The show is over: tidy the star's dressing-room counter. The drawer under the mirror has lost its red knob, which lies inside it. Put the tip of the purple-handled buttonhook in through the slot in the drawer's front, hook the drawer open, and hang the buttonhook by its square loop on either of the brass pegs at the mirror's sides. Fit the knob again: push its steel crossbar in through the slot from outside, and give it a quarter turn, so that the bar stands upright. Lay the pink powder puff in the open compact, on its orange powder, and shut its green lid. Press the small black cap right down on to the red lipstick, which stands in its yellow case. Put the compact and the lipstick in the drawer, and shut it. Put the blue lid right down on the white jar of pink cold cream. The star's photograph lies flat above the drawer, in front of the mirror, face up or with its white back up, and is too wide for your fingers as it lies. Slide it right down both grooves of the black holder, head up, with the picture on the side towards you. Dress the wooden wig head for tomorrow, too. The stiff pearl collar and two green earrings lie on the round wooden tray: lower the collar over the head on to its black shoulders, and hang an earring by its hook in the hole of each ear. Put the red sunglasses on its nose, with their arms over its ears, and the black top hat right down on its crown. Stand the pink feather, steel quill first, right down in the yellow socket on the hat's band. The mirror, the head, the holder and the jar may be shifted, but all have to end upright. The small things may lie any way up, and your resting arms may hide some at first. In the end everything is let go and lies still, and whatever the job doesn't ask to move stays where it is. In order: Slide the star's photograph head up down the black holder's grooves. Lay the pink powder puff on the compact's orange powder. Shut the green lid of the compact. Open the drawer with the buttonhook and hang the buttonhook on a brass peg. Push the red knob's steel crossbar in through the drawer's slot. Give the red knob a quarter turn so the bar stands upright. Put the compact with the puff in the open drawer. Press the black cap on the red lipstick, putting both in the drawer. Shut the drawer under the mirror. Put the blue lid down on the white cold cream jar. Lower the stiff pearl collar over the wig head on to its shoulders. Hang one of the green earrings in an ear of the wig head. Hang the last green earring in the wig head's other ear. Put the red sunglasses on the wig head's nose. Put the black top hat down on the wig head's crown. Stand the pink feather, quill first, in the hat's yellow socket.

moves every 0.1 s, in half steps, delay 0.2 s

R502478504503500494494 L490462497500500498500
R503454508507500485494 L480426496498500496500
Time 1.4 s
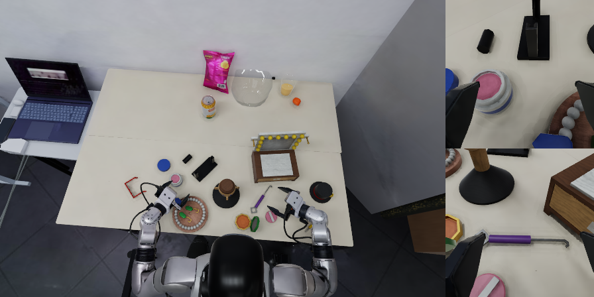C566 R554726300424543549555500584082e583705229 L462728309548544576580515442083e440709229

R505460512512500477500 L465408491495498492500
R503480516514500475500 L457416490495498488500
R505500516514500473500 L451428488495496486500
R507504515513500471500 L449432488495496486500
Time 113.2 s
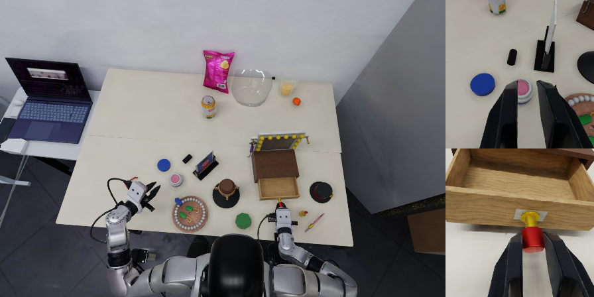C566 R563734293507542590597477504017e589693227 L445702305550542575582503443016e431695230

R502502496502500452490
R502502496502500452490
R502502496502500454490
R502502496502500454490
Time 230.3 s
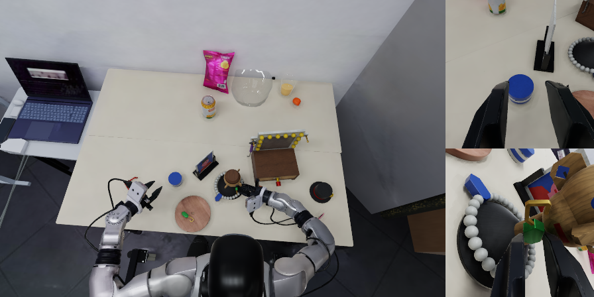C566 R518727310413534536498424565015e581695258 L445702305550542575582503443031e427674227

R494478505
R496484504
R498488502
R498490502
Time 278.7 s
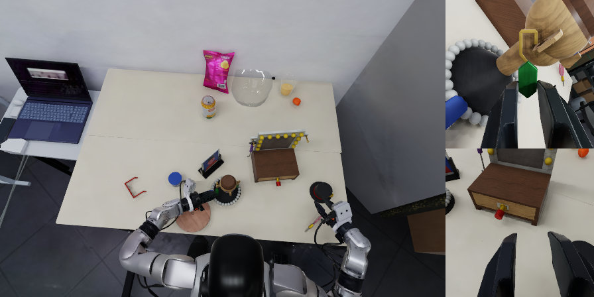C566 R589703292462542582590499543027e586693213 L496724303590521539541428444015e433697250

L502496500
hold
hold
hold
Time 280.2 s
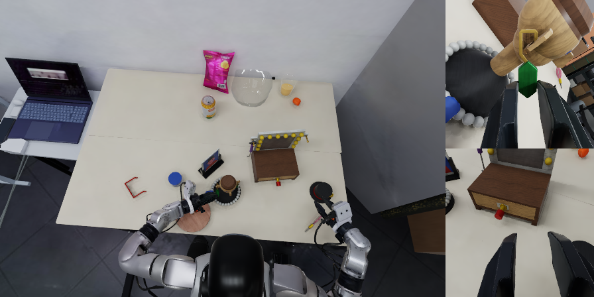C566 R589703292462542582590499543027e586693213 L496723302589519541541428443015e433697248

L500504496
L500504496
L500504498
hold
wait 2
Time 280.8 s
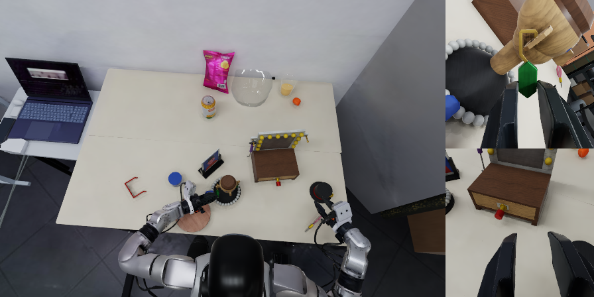C566 R589703292462542582590499543027e586693213 L496723301589519540541429443015e433697248

L500504498502500502490
L498506496506500501490
L498508496512500503490
L500508498516502501490
L500508500524508500490
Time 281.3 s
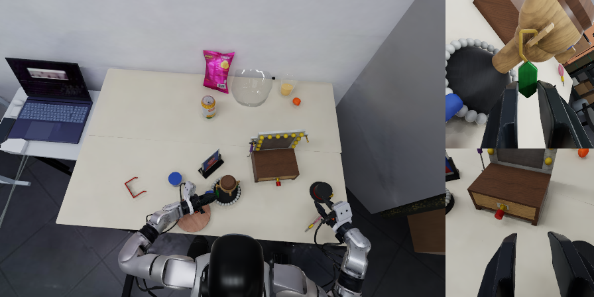C566 R589703292462542582590499543027e586693213 L496724301589519541542431441015e433697247

L500508504530510499490
L499508506534512501490
L499508508536512503490
L499508508536510503490
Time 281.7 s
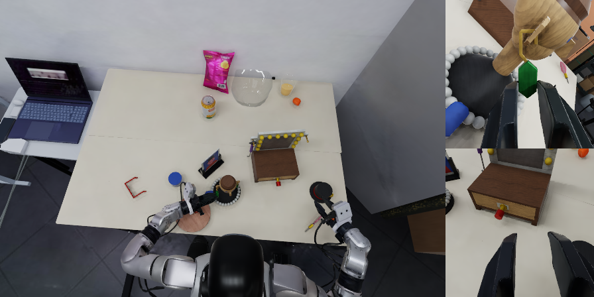C566 R589703292462542582590499543027e586693213 L496725301591513540539440430015e434700247

L499508506536510501490
L499508506536510499490
L499508508534510501490
L500506504522506502490
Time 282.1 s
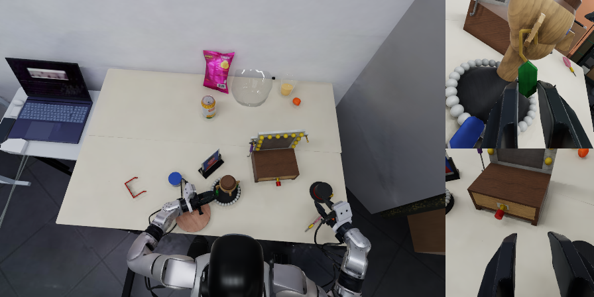C566 R589703292462542582590499543027e586693213 L496726302593505536535456417015e437704248

L500504502510502501490
hold
hold
hold
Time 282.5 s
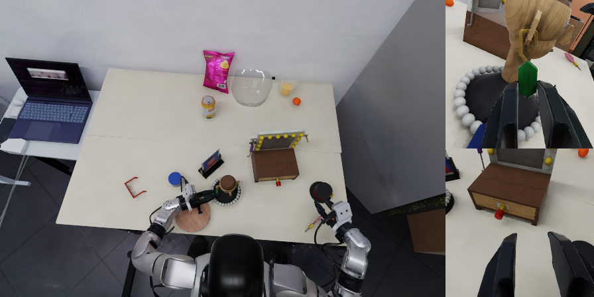C566 R589703292462542582590499543027e586693213 L495727303594501534532467411015e439706249

hold
L502500498500502500514
L502500500500502500513
L500500500500500500511
hold
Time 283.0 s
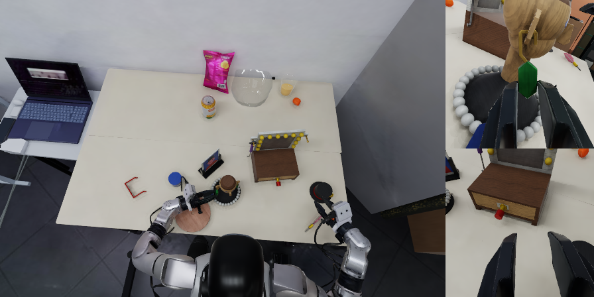C566 R589703292462542582590499543027e586693213 L496727303594501534532467411021e439707249

hold
hold
hold
hold
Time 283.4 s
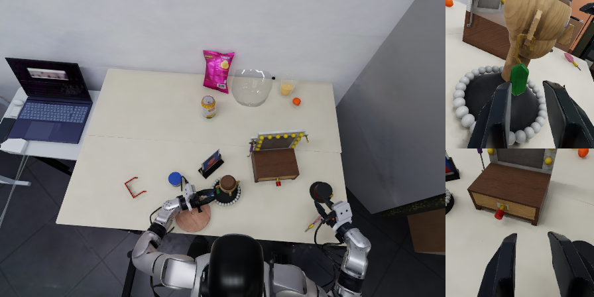C566 R589703292462542582590499543027e586693213 L496727303594501534532467411027e439707249

hold
hold
hold
hold
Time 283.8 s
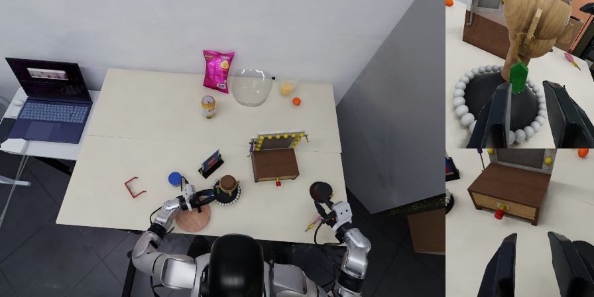C566 R589703292462542582590499543027e586693213 L496727303594501534532467411027e439707249

hold
hold
hold
hold
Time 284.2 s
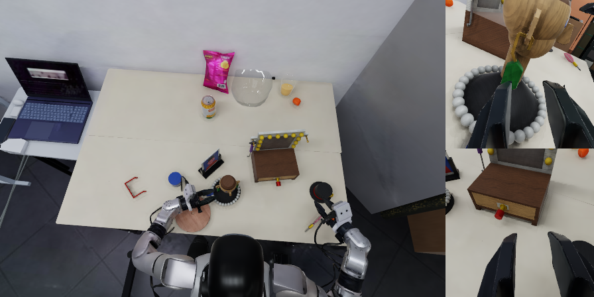C566 R589703292462542582590499543027e586693213 L496727303594501534532467411027e439707249

hold
hold
hold
hold
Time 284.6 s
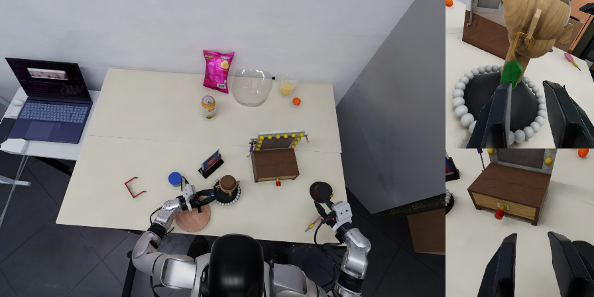C566 R589703292462542582590499543027e586693213 L496727303594501534532467411027e439706249

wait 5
L475500492
L452500484
L429500488497500512494
L418498499494498523494
L442498505496498520495
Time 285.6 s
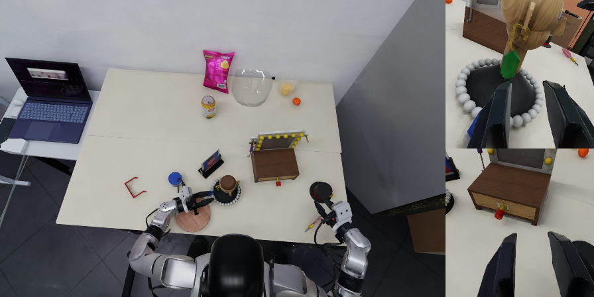C566 R589703292462542582590499543027e586693213 L491728301594503533532468411026e437705248

L446500505492498523500
L438502505490498527500
L446500505492496523500
L444500505492496523500
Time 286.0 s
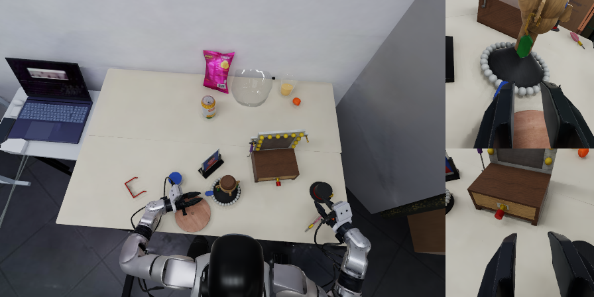C566 R589703292462542582590499543027e586693213 L479728301593519533537471412021e433697247

L432502506491496529500
L442500507492496525500
L439502509492494525500
L430502508493494531500
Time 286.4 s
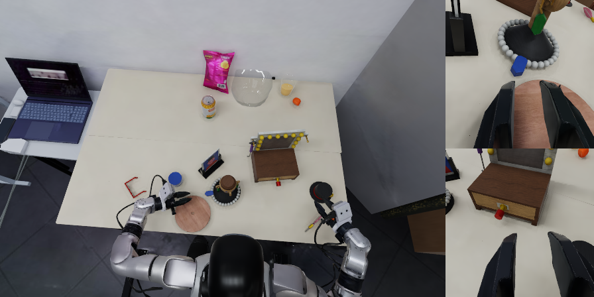C566 R589703292462542582590499543027e586693213 L470728301588536531542473413021e429689247

L439502509494496527500
L436504508493496529500
L426506509491496533500
L436506506493494529500
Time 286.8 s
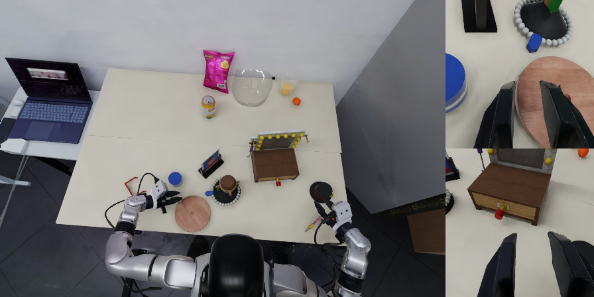C566 R589703292462542582590499543027e586693213 L461728302581549531547476415021e428684248

L432506504493494529500
L422506503491494533500
L432506504493494529500
L428506502491494531500
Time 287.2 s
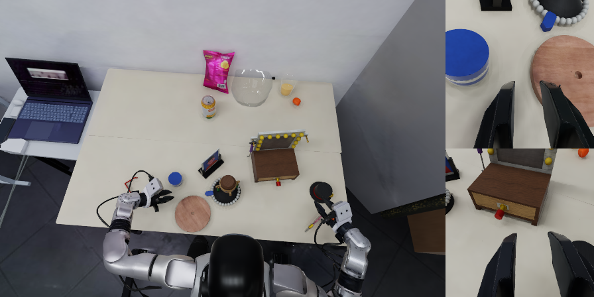C566 R589703292462542582590499543027e586693213 L452728303572563529550481416021e428680249

L418506503489494535500
L428504504491494531500
L424506499489492531500
L417506497489494535500
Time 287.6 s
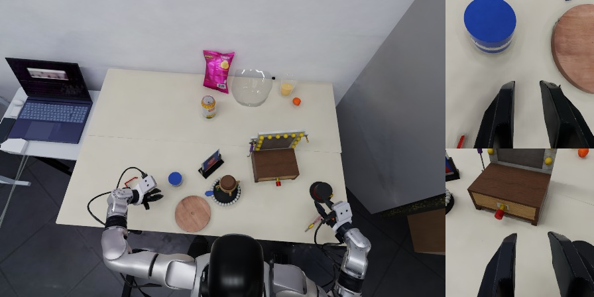C566 R589703292462542582590499543027e586693213 L442728304560576527553487416021e428678251

L430504500493494529500
L431508496491494529500
L435508496490494527500
L432504500493492529500
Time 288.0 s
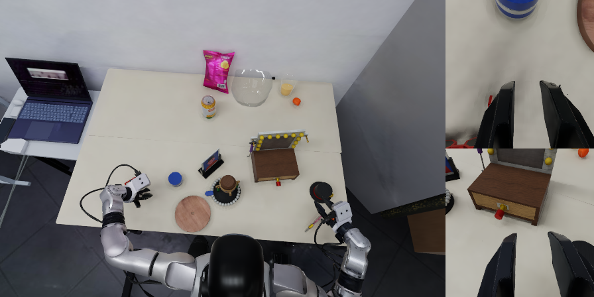C566 R589703292462542582590499543027e586693213 L432729304546586524556493417021e429678253

L449504494494492521500
L457504494493494517500
L462502497495496514500
L460500500495494514500
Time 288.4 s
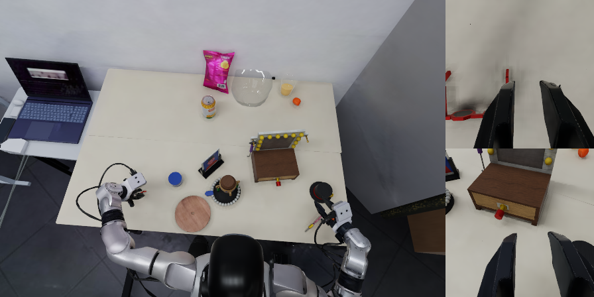C566 R589703292462542582590499543027e586693213 L424730305534592521557498418021e430678256

L465502495495496514500
L469502495495496512500
L469502495495496510500
L470500497497494510500
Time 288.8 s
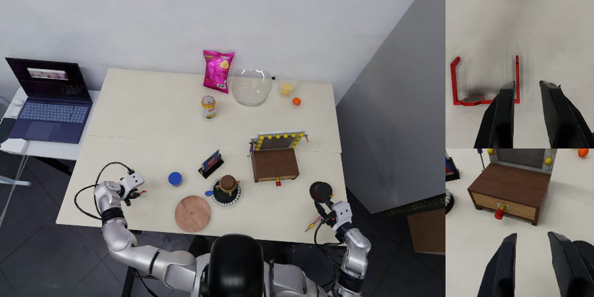C566 R589703292462542582590499543027e586693213 L420730305527594520557501418021e431679257

L471502494497494510500
L478500496497496508500
L482498498499496506500
L488500497
